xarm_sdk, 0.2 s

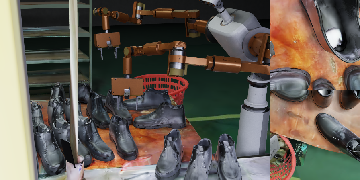R 575 -448 312, -3 17 -99, 98 21 1, 84. L 579 79 177, 5 18 -98, 95 -30 -1, 83. Camera 955 1687 847, -24 -91 -33, -97 25 0
right.set_servo_cartesian([574.7, -448.2, 312.0, 179.6, -9.9, 102.4])
right.set_gripper_position(850)
left.set_servo_cartesian([578.7, 78.8, 177.1, -179.6, -10.5, 72.4])
left.set_gripper_position(843)

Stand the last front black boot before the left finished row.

right.set_servo_cartesian([574.7, -448.3, 311.9, 179.6, -9.9, 102.4])
left.set_servo_cartesian([516.0, 28.9, 172.7, -179.6, -10.5, 45.5])
left.set_gripper_position(850)
